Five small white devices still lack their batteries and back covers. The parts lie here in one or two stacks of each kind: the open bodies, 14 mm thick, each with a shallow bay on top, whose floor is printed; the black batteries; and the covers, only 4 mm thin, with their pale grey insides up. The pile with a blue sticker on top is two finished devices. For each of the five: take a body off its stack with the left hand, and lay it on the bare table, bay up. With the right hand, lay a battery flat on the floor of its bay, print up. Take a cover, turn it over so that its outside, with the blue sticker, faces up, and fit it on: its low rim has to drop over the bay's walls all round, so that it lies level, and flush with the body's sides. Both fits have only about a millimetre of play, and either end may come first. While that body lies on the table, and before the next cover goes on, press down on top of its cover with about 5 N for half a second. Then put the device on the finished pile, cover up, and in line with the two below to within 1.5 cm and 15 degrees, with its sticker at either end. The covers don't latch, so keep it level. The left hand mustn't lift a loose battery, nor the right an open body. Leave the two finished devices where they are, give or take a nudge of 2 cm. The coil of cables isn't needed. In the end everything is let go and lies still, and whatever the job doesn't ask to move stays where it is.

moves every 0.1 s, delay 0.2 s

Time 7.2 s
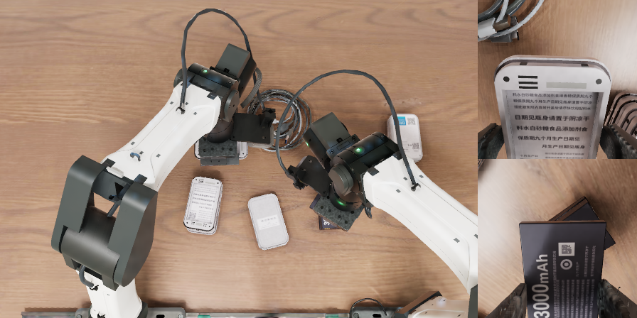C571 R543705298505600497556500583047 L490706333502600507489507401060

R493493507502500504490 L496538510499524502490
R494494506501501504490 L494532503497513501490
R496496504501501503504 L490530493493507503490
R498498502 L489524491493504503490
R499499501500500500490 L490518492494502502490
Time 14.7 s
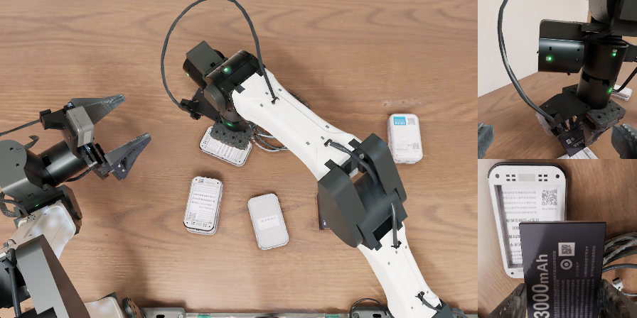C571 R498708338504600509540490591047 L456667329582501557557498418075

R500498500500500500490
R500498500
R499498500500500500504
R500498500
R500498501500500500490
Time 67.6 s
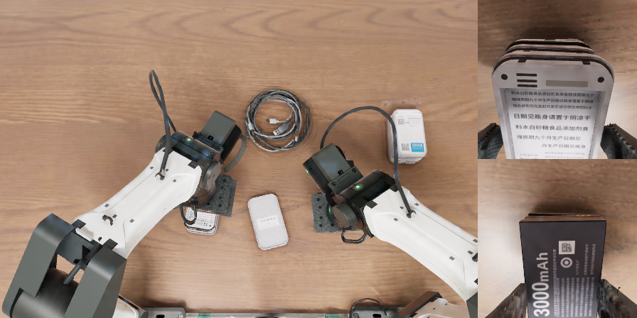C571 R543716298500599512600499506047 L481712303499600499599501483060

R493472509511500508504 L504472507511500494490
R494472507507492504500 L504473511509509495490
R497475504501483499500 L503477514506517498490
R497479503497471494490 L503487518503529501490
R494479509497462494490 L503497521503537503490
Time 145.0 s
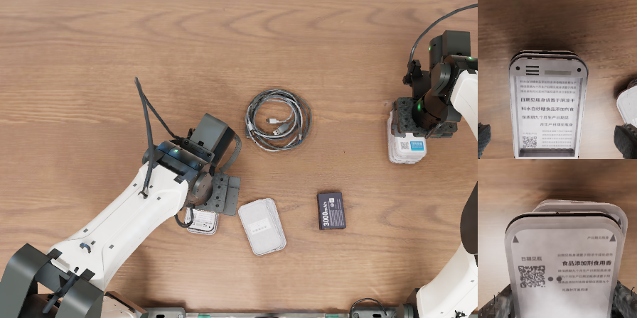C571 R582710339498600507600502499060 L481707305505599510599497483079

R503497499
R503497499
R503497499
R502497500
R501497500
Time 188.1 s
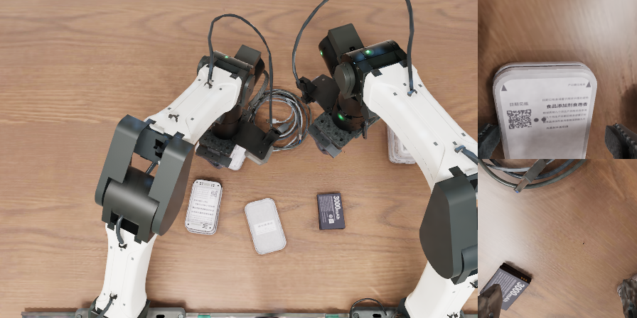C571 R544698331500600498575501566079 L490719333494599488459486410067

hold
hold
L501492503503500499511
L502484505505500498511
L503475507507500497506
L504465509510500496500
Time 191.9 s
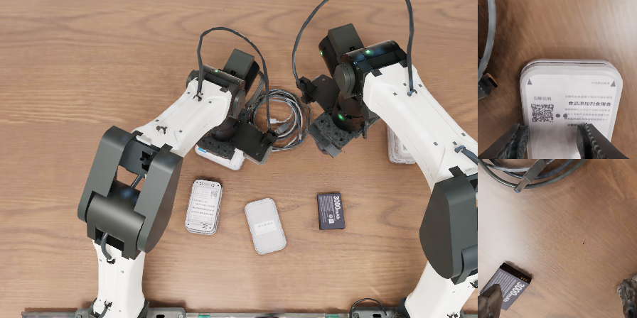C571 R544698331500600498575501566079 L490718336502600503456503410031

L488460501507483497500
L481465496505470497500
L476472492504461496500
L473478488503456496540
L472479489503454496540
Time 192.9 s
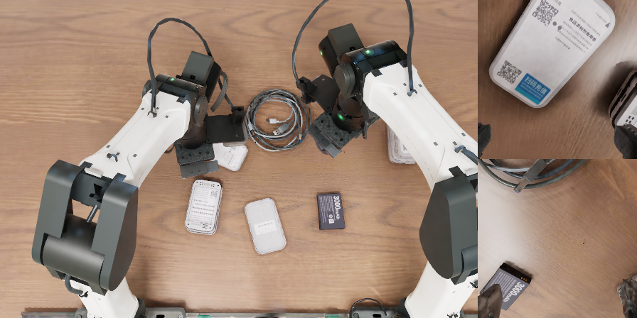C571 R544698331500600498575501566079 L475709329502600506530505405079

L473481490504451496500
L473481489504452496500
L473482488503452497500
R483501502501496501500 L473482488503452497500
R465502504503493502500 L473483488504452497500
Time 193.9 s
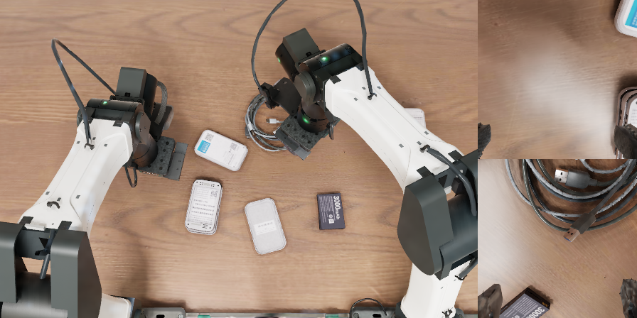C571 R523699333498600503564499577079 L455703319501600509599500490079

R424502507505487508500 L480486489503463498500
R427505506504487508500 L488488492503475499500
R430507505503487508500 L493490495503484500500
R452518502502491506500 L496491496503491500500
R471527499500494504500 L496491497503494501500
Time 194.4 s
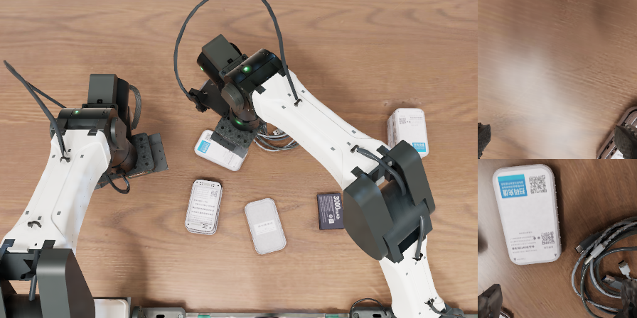C571 R493701337489599510548496588079 L449702316500600509596497528079

R489528497498497501500 L497491497503496501500
R498529494495498498500 L497491497503497501500
R502526493495498497500 L497492498503497501500
R501520493496498498500 L498496499
R500513494497498500500 L499499499
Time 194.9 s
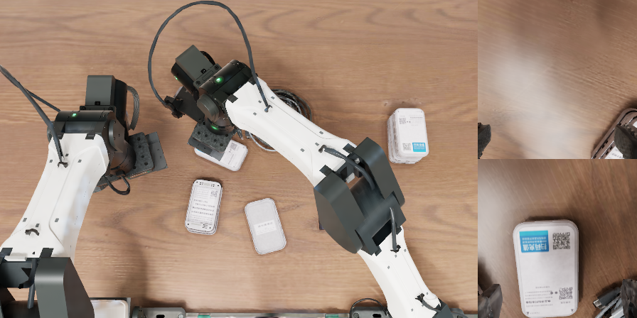C571 R487709337488599510545497589079 L448699316500599512595496531079

R499510495497498500500
R500509494497498500500
R500509495497498500500
R499508495
R499508495
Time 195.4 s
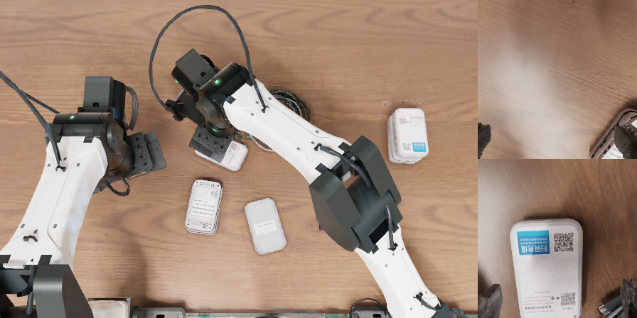C571 R487711337488599509545497589079 L448699316500599512594496533079

R500507495
R500505496
R500503498
hold
hold
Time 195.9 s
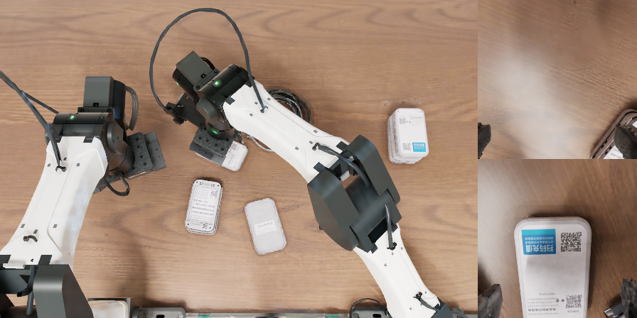C571 R487712336488599507544499590079 L448699316499599512594497533079

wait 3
R501510498499500498500
R502519495497500497500
R503524494496500496500
R503523494496500496500
R501514496498500497500
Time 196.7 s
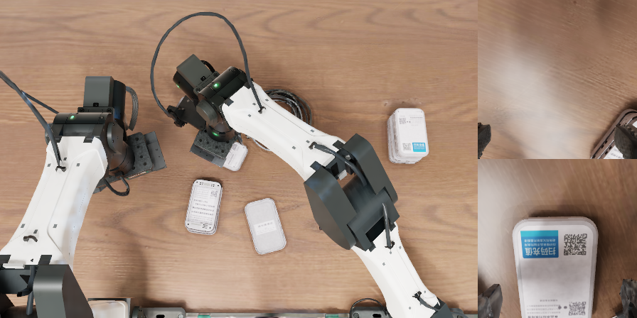C571 R488717335490599504543501590079 L448699316499599512594497533079

R499506498
hold
hold
hold
hold
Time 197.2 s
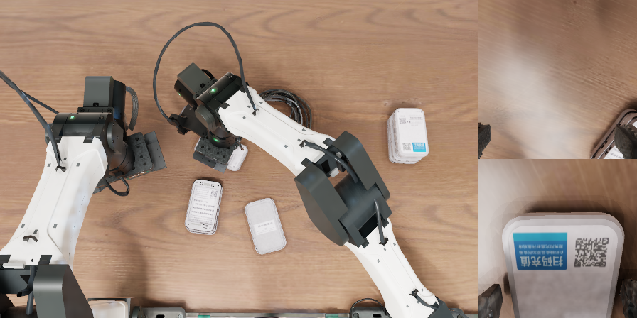C571 R488721334493600501543502590079 L448699316499599512594497533079

R499499500500500500474
R500499501500501500474
R500499501500501500488
R500499501500501500494
R500499501500500500494
R500499501500500500494
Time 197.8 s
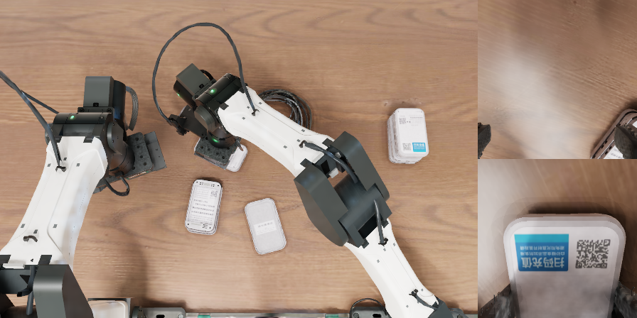C571 R488721334493600501543502590060 L448699316499599512594497533079

R498490503502500501504
R497481504504500503500
R495469506506500505500
R494459507507500506500
R512454508507506506500
R530449509507512506500
R552449508506520505500
R568455513505526504500
R577463512504528502500 L516500496501508500500
R577468510504528501500 L533500492502515500500
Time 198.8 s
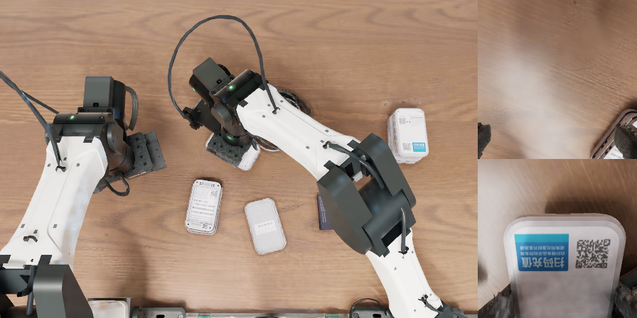C571 R501713334491600504556502583060 L448699316499599512594497533079

R576469508504528501500 L556500487503524499500
R575469508504528501500 L568500485504530499500
R576469508505528501500 L571501485504531498500
R577471506504527500500 L569503487504530498500
R578472504504527500500 L547515492503520498500
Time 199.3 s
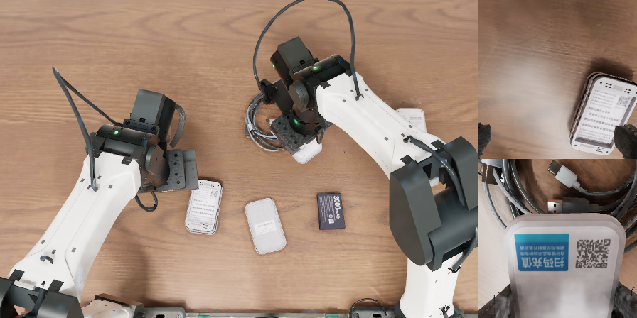C571 R532707336494600505583502556060 L470699309504599514600496500079

R578473502503527500500 L528528495501512499500
R578473500503527499500 L509533495496505502500
R577474500503526499500 L502531493492503504500
R574476500503525499500 L501522496493502504500
R572476501503524498500 L502516498495502502500
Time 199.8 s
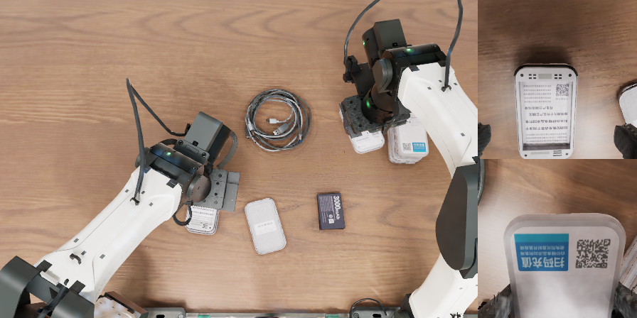C571 R564702338496600505598503521060 L481707306507599514598495483079

R551488503504517498500 L503510500497502501500
R532501506506510498500 L503507501
R515509503504505498500 L503506501
R506514497 L503506501
R504511496 L503506501
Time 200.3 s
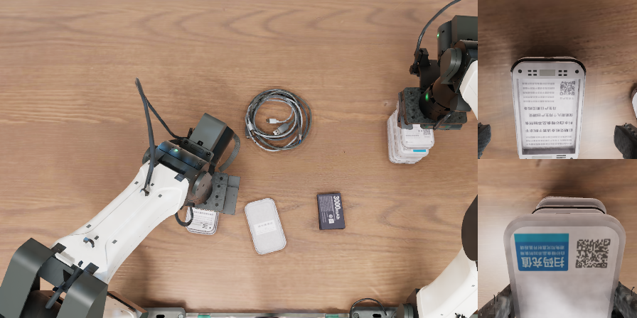C571 R583702339499600507600501499060 L481709306505599511598497483079

R504508497 L503505501
R503504497 L502502501
R503501497
R503500497
R503500498
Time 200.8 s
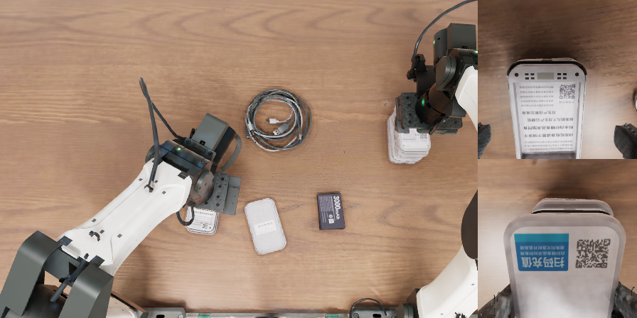C571 R583705339499600507600501499060 L481711306505599509598497481079

R504500498
R504499498
R503499498
R503497499
R503497500
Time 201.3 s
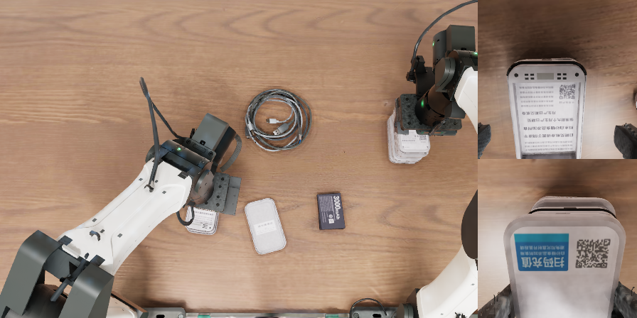C571 R583706338499600506600502499060 L481711306505599509598497481079

R503497500
R503497499
R502497499
R501497499
R501497499
R501497500
R500497500
R500497501
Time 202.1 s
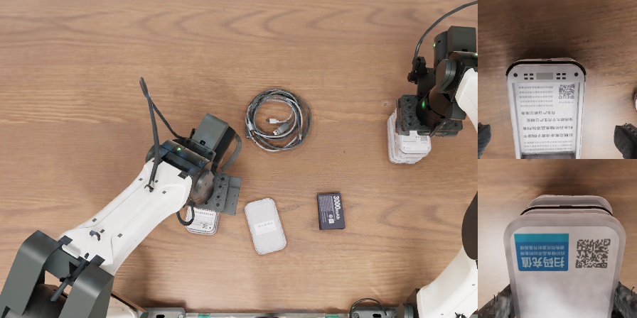C571 R583706338499600506600501498060 L481711306505599509598497481079

R500497501
R499497501
R499498501
R499499501
hold
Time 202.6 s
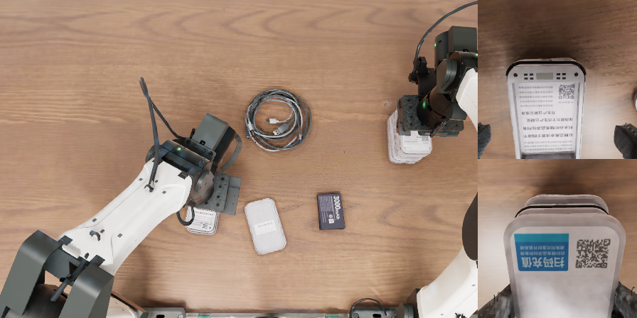C571 R584706338500600507600500498060 L481711306505599509598497481079

hold
R499500501500499501525
R499500501500499501525
R499500501500500501514
hold
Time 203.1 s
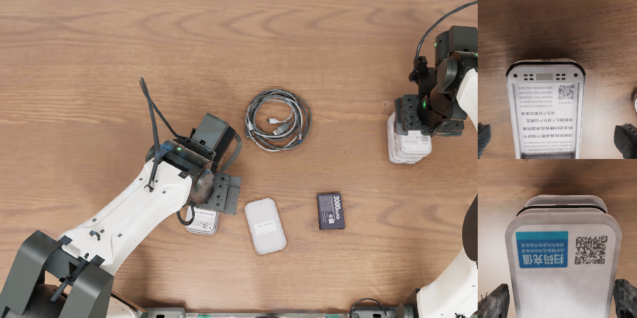C571 R584706338500600507600500498083 L481711306505599509598497481079

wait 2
R499493502503500500500
R499485503505500500500
R500476504508500499500
R500472504509500499500
R488477493507499500479
R477484482504498501479
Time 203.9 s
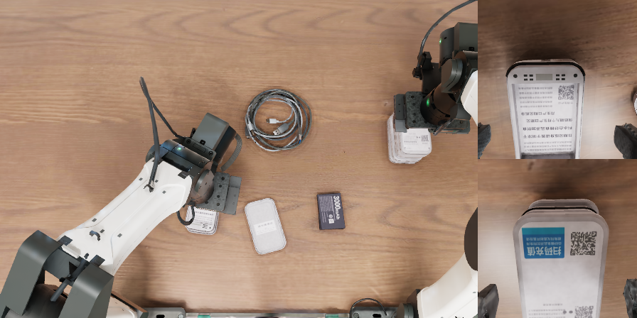C571 R584699339501599514600500498084 L481710306505599510598497481079

R460498465502498503490
R446510456502497504500
R440516450502498505500
R441517450501499506500
R442517449501501506500
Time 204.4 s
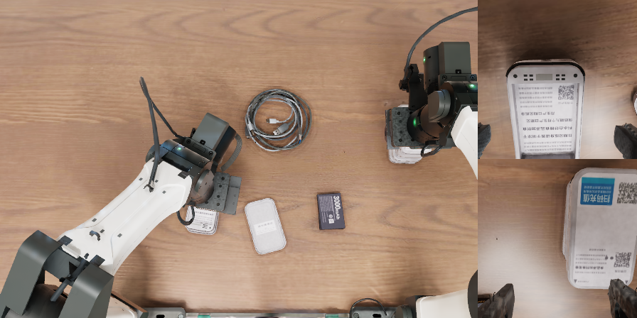C571 R569696326498598522600501504063 L481710306505599510598497481079

R443517450501502506500
R448519452501503505500
R453521455501504504500
R472529469499505501500
R488536482499507499500
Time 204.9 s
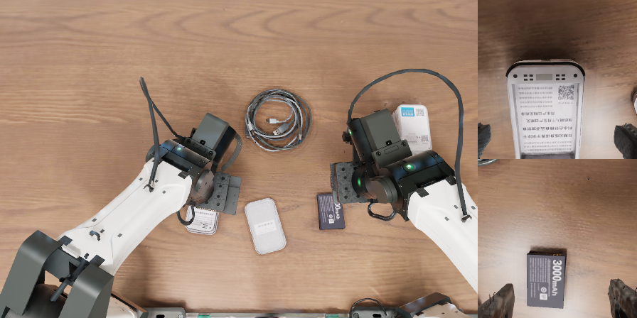C571 R544701306488596526599509512063 L481710306505599510598497481079

R501536490496507496500
R507534489492505493500
R507528491491503492500
R506521492493501493500
R505515494496501495500
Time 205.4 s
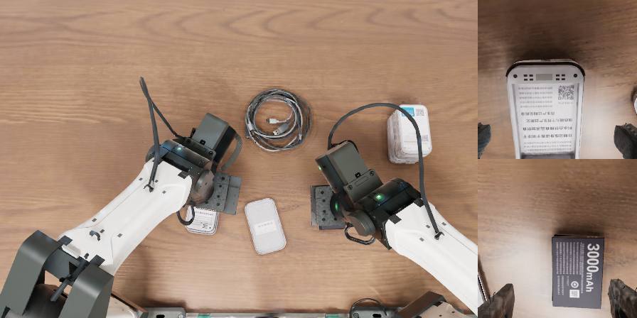C571 R541710302489597524599509506063 L481710306505599510598497481079

R504512495497500496500
R504511495498500496500
R504511495498500496500
R504511495497500496500
R503511496498500496500
R503509496498500496500
R502506497499500497500
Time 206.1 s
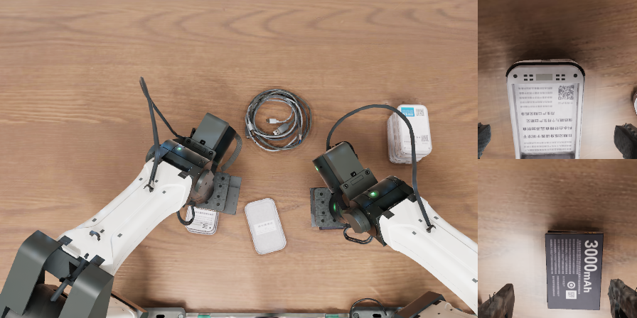C571 R541712301492597521600507506063 L481710306505599510598497481079

R501503499
hold
hold
hold
hold
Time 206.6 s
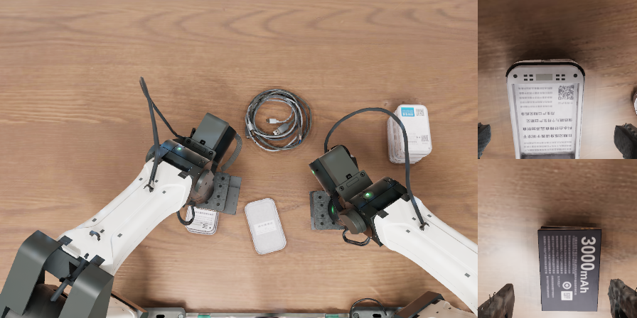C571 R542714300494598520600505506063 L481710306505599510598497481079

R501506498497500499500 L498509497497499502500
R503513496494499497500 L497517495494498504500
R503515495493499496500 L496521493492498505500
R503513495494499497500 L496519493493498504500
R501508497497499498500 L497512496496498503500
R500505498498499499500 L497508497497498502500
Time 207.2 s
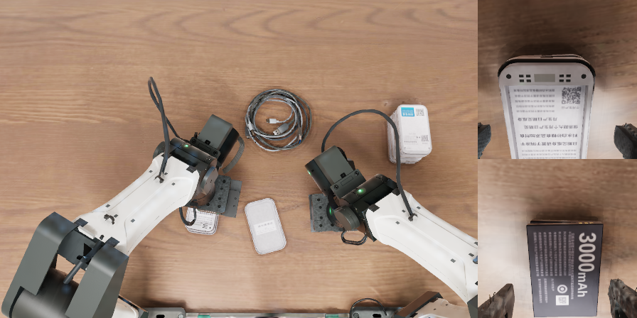C571 R543719298499599513600500505063 L481716304501600502598500482079

R500502499 L498504497
L498502498
L498501499
L498501499
L498501499
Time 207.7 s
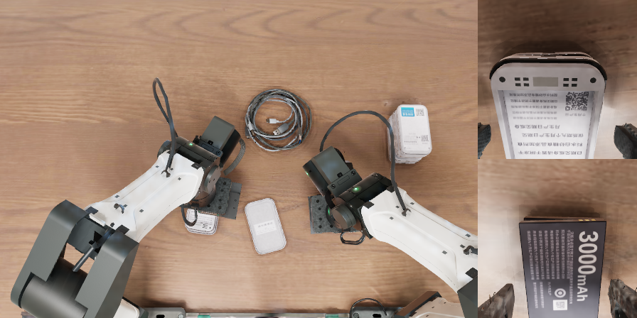C571 R543720298500599512600500506063 L480718304499600500598501482079

L498501499
L498501499
L498501499
L498501499
L499501499
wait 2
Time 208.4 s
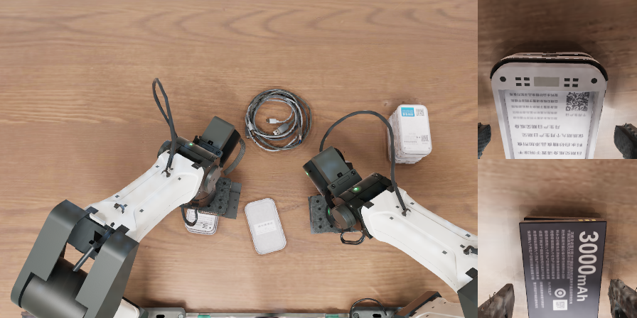C571 R543720298500599512600499506063 L480718304499600500599501483079

hold
hold
R500500500500500500477 L499500499500500500473
R500500500500500500477 L499500499500500500473
R500500500500500500489 L499500499500500500486
R500500500500500500493 L500500499500501500492
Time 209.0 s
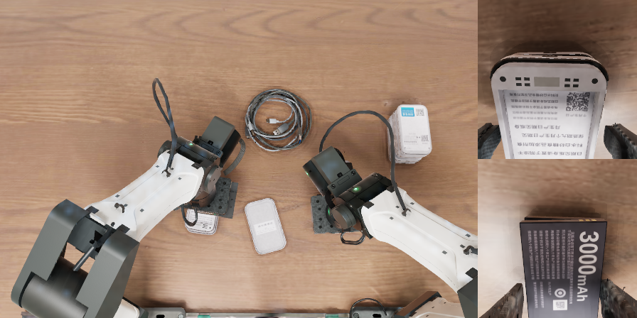C571 R543720298500599512600499506047 L480718304499600500599501483060

R500500500500500500493 L500500499500501500492
R500500500500500500493 L499500499500500500492
R498494503502500502490 L501494501502500499490
R496487505505500504490 L502487504505500497490
R494480508508500506504 L504479507508500495490
R493473510511500508500 L505473509511500494490
R496472509507493504490 L505473511508509496490
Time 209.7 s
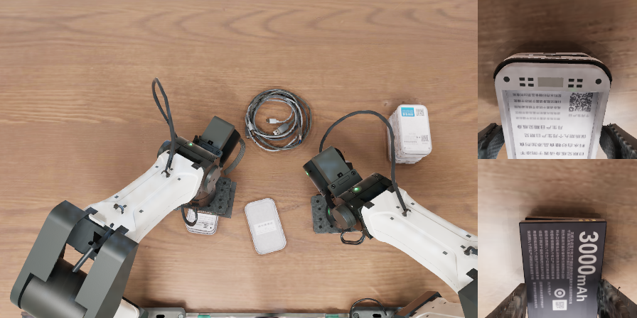C571 R543718298498599514600501507047 L481716304501600502599500483060

R500474506501485499490 L504476512505517499490
R503479508497475495504 L506483519504530502490
R501481514497467495500 L507487527504539502490
R502487513495461495500 L505494528503544504490
R503490510493458495490 L503498526502546505490
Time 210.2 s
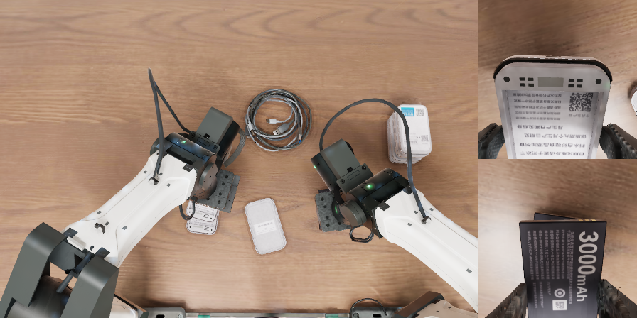C571 R544711300499599513597498525047 L483709310505599509593499463060

R503490510493460497490 L504498526502548505490
R501490511493461499504 L504497527502549505490
R500491510494467501500 L504497528502549505490
R499492509496472502500 L503497528502549504490
R497493507498482502490 L503497528502549504490
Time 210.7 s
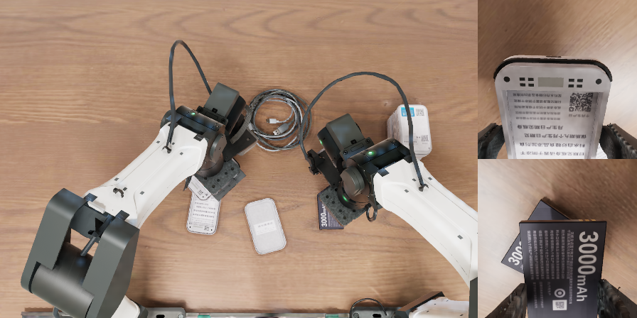C571 R548709302503600500575498566047 L485710319503600507559504419060

R496494506500489503490 L502497528501550504490
R496494505500495503504 L503498527501550504490
R496494505501498503500 L503498528501550503490
R496494505 L503501526501548503490
R496494505501500503490 L503504526501546503490
